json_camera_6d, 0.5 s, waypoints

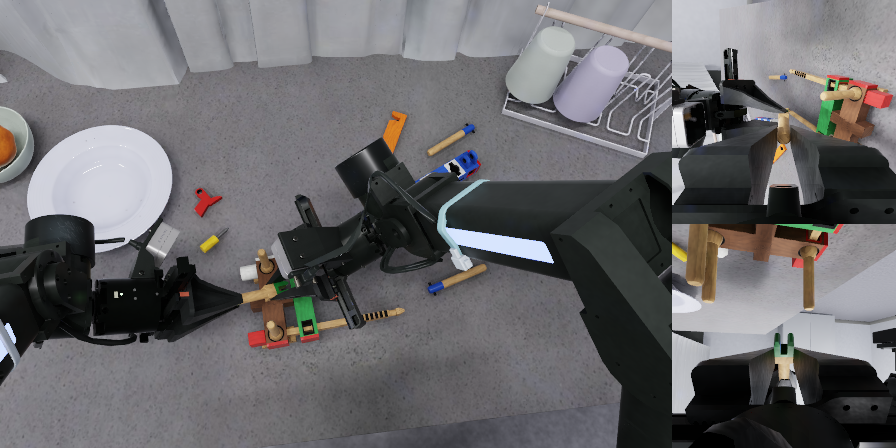R -71 79 619, -82 49 30, 39 86 -34, 17. L -121 91 584, 83 4 56, -50 51 70, 11. Camera 756, 1 -38 -92
{"right": {"position": [-0.071, 0.079, 0.619], "rotation": [0.423, 0.158, 0.892, 0.392, 0.856, -0.338], "gripper": 0.017}, "left": {"position": [-0.121, 0.091, 0.584], "rotation": [0.255, 0.858, -0.446, -0.497, 0.512, 0.700], "gripper": 0.011}}

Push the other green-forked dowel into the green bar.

{"right": {"position": [-0.071, 0.080, 0.618], "rotation": [0.423, 0.157, 0.892, 0.392, 0.856, -0.337], "gripper": 0.033}, "left": {"position": [-0.121, 0.091, 0.584], "rotation": [0.255, 0.858, -0.446, -0.497, 0.512, 0.700], "gripper": 0.000}}
